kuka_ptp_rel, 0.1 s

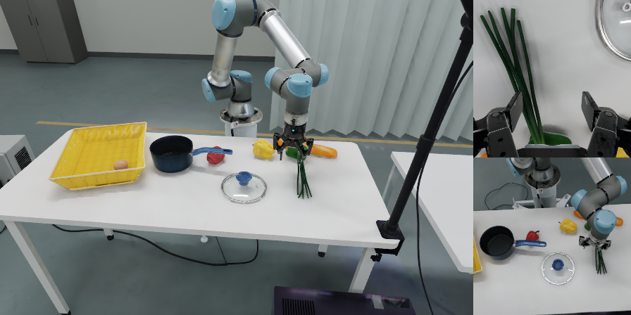R joints 153 -117 -90 -68 93 46, 392 502 97, -8 -3 -100, 30 -95 1, 68. Camera 1254 875 720, -67 -48 -56, -58 81 0

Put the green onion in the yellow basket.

PTP_REL {A1 0.71, A2 -0.01, A3 -0.06, A4 -0.34, A5 0.01, A6 -1.59}
GRIP(57.1)
